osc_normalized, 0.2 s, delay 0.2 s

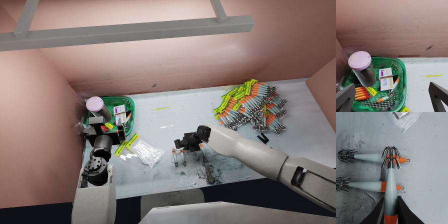R 390 -70 52, -9 42 -90, 98 20 -1, 16. L 436 258 370, 92 4 -39, 4 -100 -2, 89. Base. Head -6 66. Camera 167 52 977, 44 -5 -90, -8 -100 1

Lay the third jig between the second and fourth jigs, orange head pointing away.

[-0.027, -0.079, -0.011, -0.008, -0.009, 0.525, 0.98, 0.000, 0.000, 0.000, 0.000, 0.000, 0.000, -0.99, 0.000, 0.000, 0.000, 0.000, 0.000]
